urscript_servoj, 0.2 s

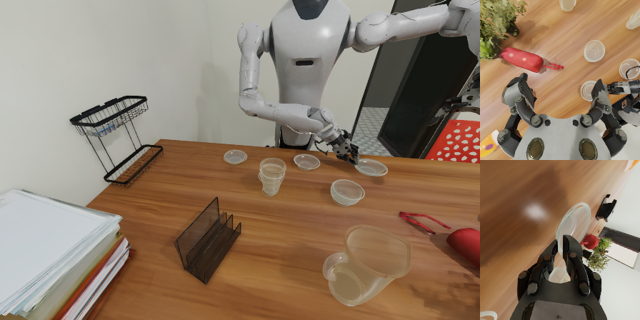R joints -46 -91 0 -80 -135 -34 16, 260 272 52, 23 73 -65, 19 62 76, 9. L joints 60 9 -59 -104 -2 -24 -39, 435 413 302, 52 -33 -79, -54 -84 0, 113. Camera 1023 -32 565, -78 -22 -58, -25 97 -4
servoj([-0.8015, -1.5842, 0.0041, -1.3963, -2.3499, -0.5874, 0.2718]) # right
rq_move(236) # right
servoj([1.0393, 0.1545, -1.0323, -1.8075, -0.0350, -0.4217, -0.6862]) # left
rq_move(16) # left

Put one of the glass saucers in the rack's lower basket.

servoj([-0.7952, -1.5804, 0.0196, -1.4304, -2.3399, -0.6087, 0.2844]) # right
rq_move(255) # right
rq_move(15) # left
